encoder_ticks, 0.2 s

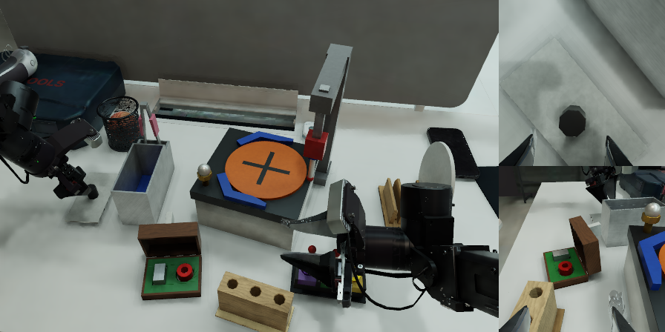R joints 14 95 46 13 -71 -36, 306 -67 136, 3 98 -20, 100 -3 1, 49. L joints 15 106 76 -40 19 46, 412 355 57, 35 -23 -91, -56 -83 -1, 46. Camera -26 -71 606, 70 15 -70, 20 -98 0
2204,3125,2570,2197,1239,1636,49,2215,3253,2912,1587,2267,2574,46

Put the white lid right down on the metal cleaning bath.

2204,3125,2570,2197,1239,1636,50,2206,3273,2903,1618,2265,2565,45
